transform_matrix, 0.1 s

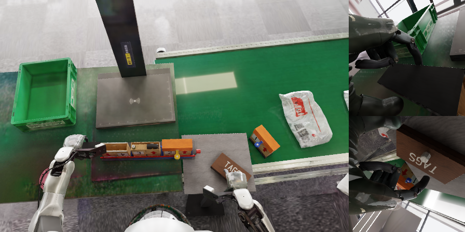R 287 -281 96, 3 -8 -100, 99 12 2, 88, tips 23 95 127, 21 197 117, 2 108 56, -15 114 66, -36 110 60. L 477 397 125, 1 0 -100, -100 1 -1, 52, tips 21 -105 128, 23 -169 128, 2 -109 60, -15 -115 69, -37 -114 64. Camera 73 -34 1300, 43 -1 -90, -3 -100 -1
right matrix: -0.122 0.992 0.031 0.287 0.989 0.124 -0.080 -0.281 -0.084 0.021 -0.996 0.096; gripper: 0.088; thumb: 0.023 0.095 0.127; index: 0.021 0.197 0.117; middle: 0.002 0.108 0.056; ring: -0.015 0.114 0.066; little: -0.036 0.110 0.060
left matrix: -0.014 -1.000 0.011 0.477 -1.000 0.014 0.002 0.397 -0.002 -0.011 -1.000 0.125; gripper: 0.052; thumb: 0.021 -0.105 0.128; index: 0.023 -0.169 0.128; middle: 0.002 -0.109 0.060; ring: -0.015 -0.115 0.069; little: -0.037 -0.114 0.064

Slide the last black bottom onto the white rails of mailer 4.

right matrix: -0.121 0.992 0.032 0.287 0.989 0.123 -0.080 -0.281 -0.084 0.022 -0.996 0.095; gripper: 0.091; thumb: 0.023 0.096 0.127; index: 0.021 0.196 0.117
left matrix: -0.014 -1.000 0.010 0.476 -1.000 0.014 0.002 0.392 -0.002 -0.010 -1.000 0.125; gripper: 0.004; thumb: 0.022 -0.105 0.128; index: 0.023 -0.168 0.128
